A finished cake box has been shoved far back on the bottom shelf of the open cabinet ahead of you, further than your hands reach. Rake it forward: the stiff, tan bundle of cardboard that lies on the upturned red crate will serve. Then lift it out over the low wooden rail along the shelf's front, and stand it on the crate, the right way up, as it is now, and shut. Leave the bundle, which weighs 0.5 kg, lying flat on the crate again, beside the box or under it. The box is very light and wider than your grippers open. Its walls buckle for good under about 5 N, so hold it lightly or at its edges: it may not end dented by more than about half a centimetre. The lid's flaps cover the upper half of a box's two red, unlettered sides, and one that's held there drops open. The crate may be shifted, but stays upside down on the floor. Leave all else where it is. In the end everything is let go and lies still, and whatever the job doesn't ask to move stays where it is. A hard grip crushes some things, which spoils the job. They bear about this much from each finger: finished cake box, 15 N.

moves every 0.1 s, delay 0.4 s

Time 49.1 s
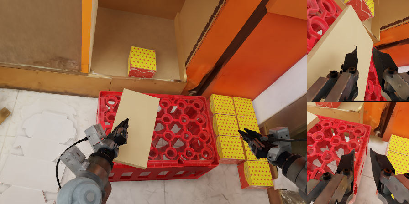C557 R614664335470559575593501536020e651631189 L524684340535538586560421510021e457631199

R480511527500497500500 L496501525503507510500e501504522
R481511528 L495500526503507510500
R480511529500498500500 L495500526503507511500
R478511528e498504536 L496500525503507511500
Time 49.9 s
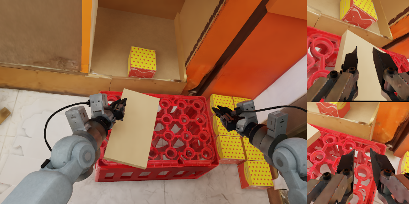C557 R597672358465558573591501542020e653637217 L522685360540543581582443490021e454631219

R478510529500497500500e494499534 L495500526503507511500
R480510528e496496534 L495501526503507511500e504498525
R481511528500498500500 L495502526502507510500e506498525
R480512528 L496501527502507510500
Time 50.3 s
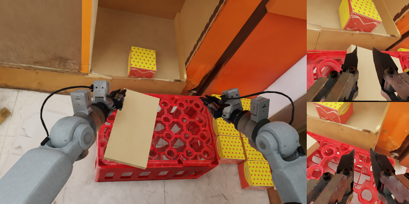C557 R590676368464558572589500545020e651638229 L520685369542546578587455480021e453630229

R479512528500498500500 L495501527503506510500
R479511528 L496501527503507510500
R481511528500498500500 L497502526502507511500
R481510526e489492530 L495501526502506510500
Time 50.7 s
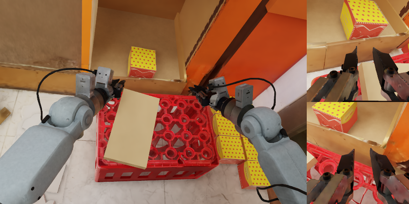C557 R580680381461558571588500548020e646638244 L518686381542551575590472468021e454628241

R489508517500499499500e496492521 L498500516501504506500
R491507513 L497502513501503505500
R490507513500499500500 L499502514501504505500
R489505513 L499500514502503504500
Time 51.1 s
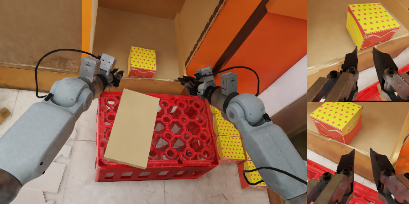C557 R572683392458557571586501550020e640637255 L517686391542554573590487458021e456625252

R493504511500499500500 L498499512502502504500
R494503508e499493513 L500501508500502504500
R495503507e501493512 L501499508500502502500
R497503506 L501498507501502502500
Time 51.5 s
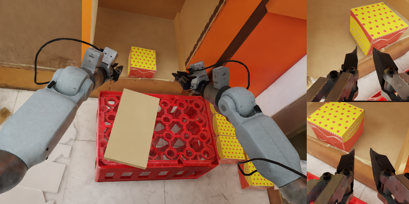C557 R568686397458557570586500551020e638635261 L516686397542555572589494454021e458623258

R499503506 L499500505
R497502505500499500500 L501499505501502502500
R495501505 L501499505
R496501505 L501499505
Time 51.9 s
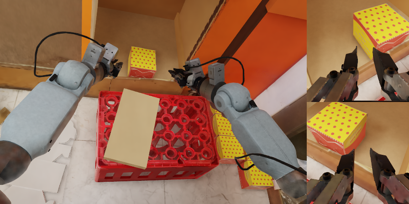C557 R566687400457557570585500552020e636633266 L515687400541557572588498452021e459621261

R497501503e502496506 L502500503
R498500501e503496504 L502499502
L502498501
R502501501 L502498501
